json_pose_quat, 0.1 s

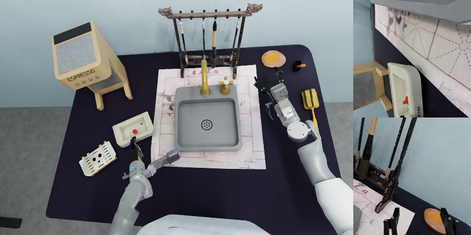R 604 -225 128, 95 30 -8, 31 -88 36, 72. L 323 319 45, 75 35 -56, -51 -23 -83, 37. Camera 156 -4 860, 33 17 -93, 7 -99 -16
{"right": {"position": [0.604, -0.225, 0.128], "rotation": [0.023, 0.694, 0.245, 0.676], "gripper": 0.072}, "left": {"position": [0.323, 0.319, 0.045], "rotation": [0.396, -0.743, 0.478, -0.250], "gripper": 0.037}}

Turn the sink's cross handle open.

{"left": {"position": [0.336, 0.324, 0.033], "rotation": [0.398, -0.746, 0.472, -0.249], "gripper": 0.038}}
